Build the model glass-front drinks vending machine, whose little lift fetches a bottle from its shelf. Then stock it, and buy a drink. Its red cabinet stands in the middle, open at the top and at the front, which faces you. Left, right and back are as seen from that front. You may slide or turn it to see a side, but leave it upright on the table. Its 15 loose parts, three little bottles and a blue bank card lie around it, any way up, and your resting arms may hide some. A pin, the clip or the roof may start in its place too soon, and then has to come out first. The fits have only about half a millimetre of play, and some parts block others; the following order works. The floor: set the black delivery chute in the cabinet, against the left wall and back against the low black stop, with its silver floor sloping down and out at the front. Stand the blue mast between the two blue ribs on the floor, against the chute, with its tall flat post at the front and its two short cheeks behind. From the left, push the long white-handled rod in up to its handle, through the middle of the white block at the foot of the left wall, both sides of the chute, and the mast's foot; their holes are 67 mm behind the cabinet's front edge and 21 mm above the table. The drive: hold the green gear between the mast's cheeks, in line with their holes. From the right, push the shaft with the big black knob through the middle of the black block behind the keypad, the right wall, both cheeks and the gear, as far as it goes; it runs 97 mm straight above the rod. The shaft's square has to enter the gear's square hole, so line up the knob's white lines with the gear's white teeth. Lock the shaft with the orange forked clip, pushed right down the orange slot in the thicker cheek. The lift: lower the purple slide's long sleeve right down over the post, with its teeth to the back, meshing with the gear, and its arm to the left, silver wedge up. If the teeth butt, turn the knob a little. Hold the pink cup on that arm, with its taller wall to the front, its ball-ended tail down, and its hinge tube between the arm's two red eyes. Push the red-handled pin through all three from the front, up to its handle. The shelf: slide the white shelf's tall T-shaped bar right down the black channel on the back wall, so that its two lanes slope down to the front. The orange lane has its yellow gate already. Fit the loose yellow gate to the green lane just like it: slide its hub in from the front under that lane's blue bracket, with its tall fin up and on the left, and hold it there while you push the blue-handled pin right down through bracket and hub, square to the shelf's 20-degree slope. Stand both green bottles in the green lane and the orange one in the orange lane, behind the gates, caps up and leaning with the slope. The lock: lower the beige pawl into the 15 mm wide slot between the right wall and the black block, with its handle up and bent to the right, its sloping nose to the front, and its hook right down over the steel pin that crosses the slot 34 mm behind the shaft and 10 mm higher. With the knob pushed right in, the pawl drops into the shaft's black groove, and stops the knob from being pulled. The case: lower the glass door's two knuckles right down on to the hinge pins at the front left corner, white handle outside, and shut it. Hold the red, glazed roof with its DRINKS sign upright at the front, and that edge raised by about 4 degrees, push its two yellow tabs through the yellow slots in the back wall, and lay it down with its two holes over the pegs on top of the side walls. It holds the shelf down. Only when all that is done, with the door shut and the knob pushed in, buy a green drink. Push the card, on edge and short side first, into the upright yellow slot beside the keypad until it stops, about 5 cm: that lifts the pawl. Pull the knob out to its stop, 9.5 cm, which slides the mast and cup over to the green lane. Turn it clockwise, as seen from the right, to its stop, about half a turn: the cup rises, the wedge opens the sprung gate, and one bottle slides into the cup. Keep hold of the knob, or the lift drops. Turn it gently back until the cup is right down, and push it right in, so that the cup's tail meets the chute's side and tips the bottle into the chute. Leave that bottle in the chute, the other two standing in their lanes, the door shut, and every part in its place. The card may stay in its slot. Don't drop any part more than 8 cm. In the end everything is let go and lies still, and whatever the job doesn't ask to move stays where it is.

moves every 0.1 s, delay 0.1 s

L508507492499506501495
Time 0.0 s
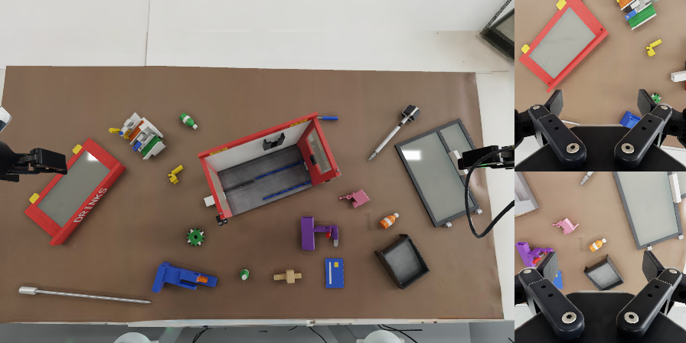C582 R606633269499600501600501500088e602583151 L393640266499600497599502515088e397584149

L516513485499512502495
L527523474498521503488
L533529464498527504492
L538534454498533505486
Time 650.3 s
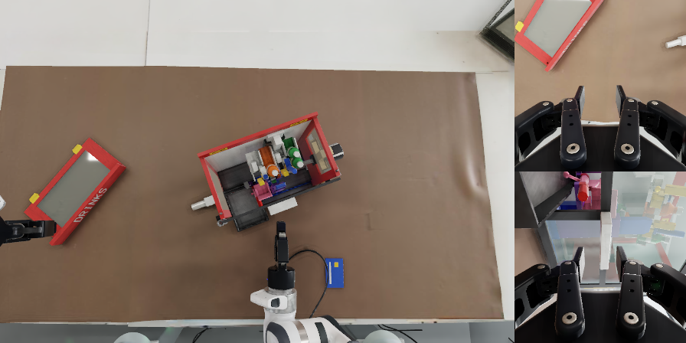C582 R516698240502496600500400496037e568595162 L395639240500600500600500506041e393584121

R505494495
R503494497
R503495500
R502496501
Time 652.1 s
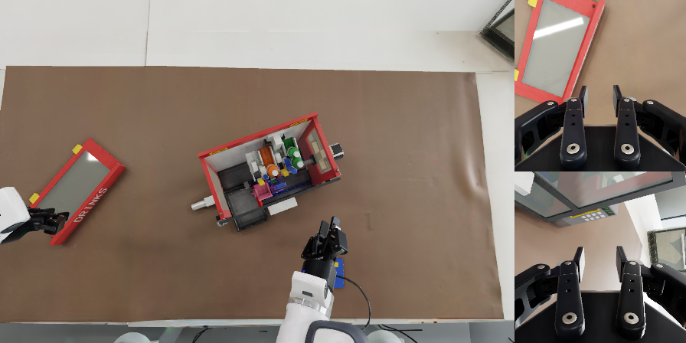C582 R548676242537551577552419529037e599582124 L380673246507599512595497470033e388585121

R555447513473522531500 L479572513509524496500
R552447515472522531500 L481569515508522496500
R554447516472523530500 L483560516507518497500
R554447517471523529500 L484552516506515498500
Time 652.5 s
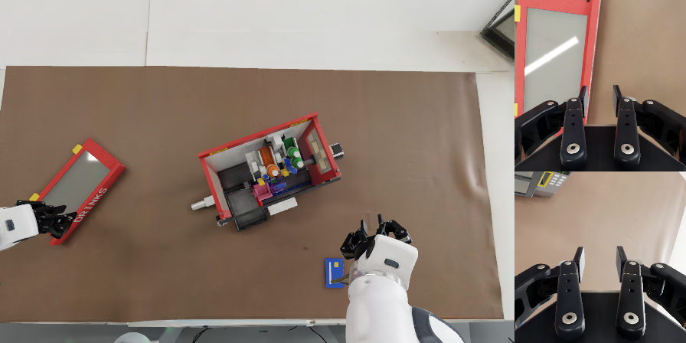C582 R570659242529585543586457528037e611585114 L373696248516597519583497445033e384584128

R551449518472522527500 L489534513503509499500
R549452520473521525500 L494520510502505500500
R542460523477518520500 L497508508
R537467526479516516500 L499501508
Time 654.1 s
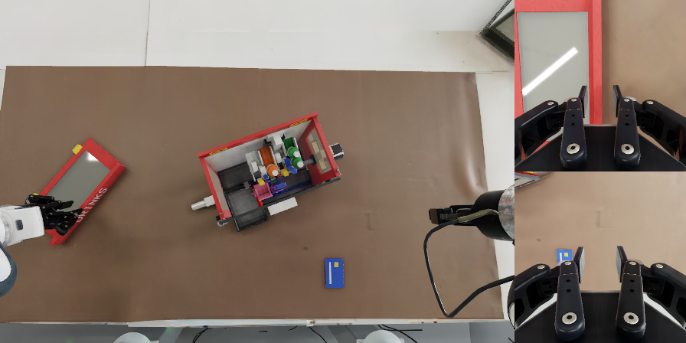C582 R589639245499600500600501505037e611582128 L370704251519596521578499438033e384584137

R507499509 L499502503
R507499508 L499502503
R507499508 L498502503
R507500508 L498502502
R507500508 L498502502
R507500508 L499501502
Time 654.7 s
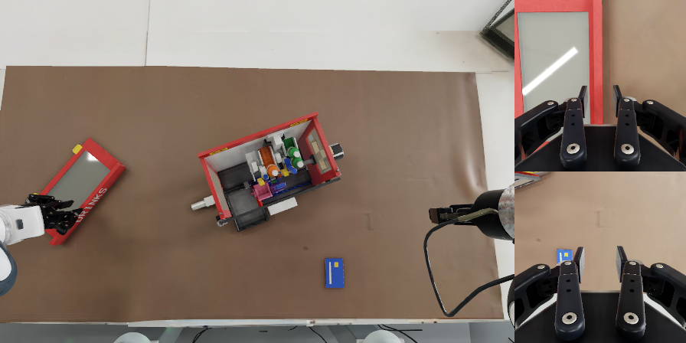C582 R589639245499600500600501505037e611582129 L370704251518596521578499438033e384584137

R507500508 L499501502
R507500508
R506500508
R504500506
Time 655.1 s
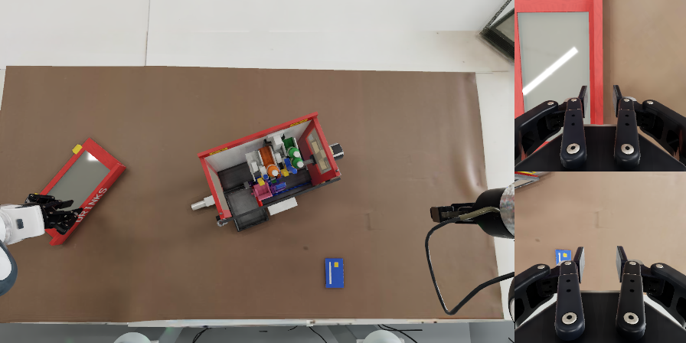C582 R591639247499600500600501505037e610582130 L370704251518596521578499438033e384584137

R502500504
hold
hold
hold
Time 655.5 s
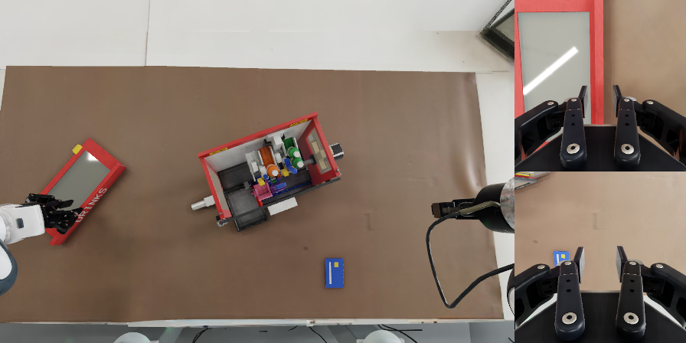C582 R591640248500600500600500505037e610582131 L370704251518596521578499438033e385584138

hold
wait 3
L501502500
L501505500
L502507500
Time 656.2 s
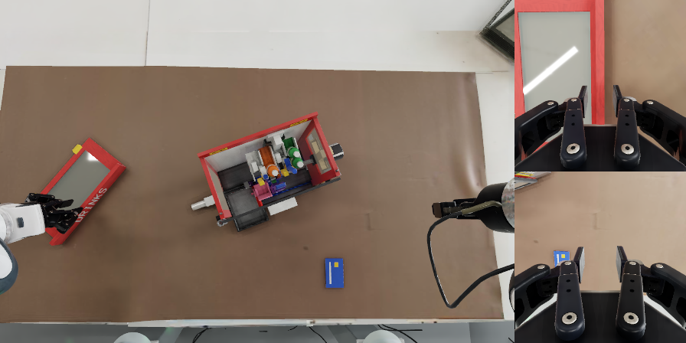C582 R591639248500600500600500505037e610582131 L370704252518596521578499438033e385584138

L502509500
L502511500
L502511500
L502511500
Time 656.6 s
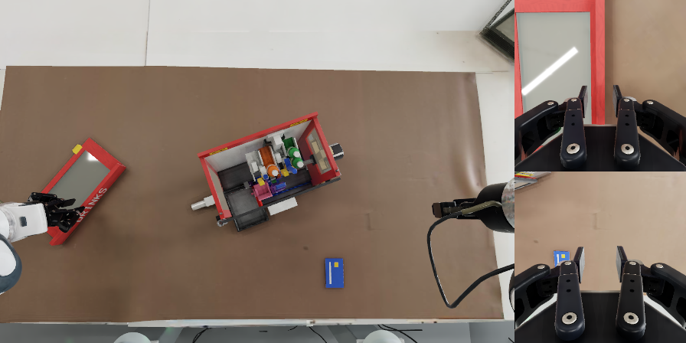C582 R591639248500600500600500505037e610582131 L370707252518596521578499438033e385584141

L502511500
L502510499
L502510499
L502511499
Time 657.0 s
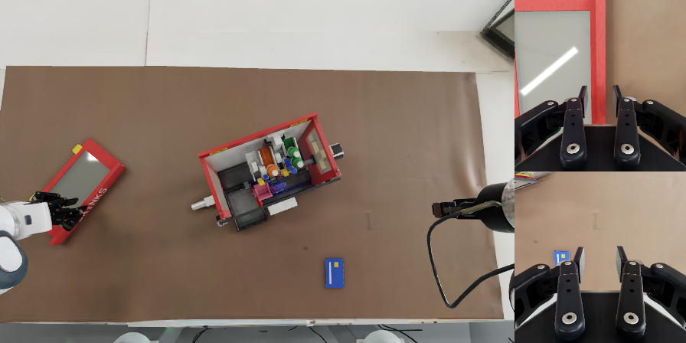C582 R591639248500600500600500505037e610582131 L371709253518596521578499438033e386584143

L502510499
L503510499
L503511499
L503510499
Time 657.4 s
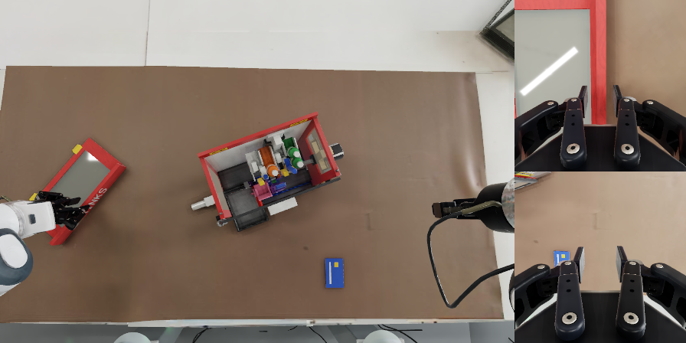C582 R591639248500600500600500505037e610582131 L371711254518596521578499438033e387584145

L502510499
L502511499
L502510499
L502507499
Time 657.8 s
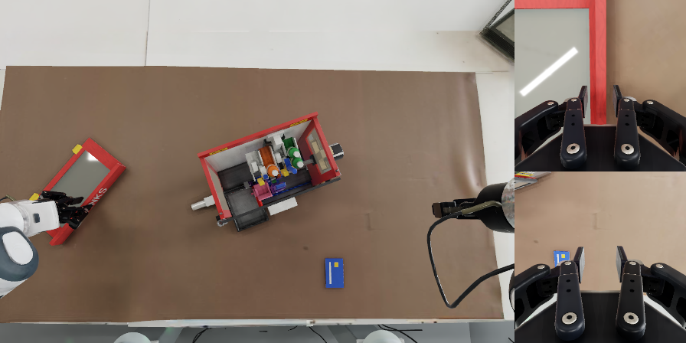C582 R591639248500600500600500505037e610582131 L372714254518596521578499438033e388585148

L502505498
L501503498
L501501498
L501501498
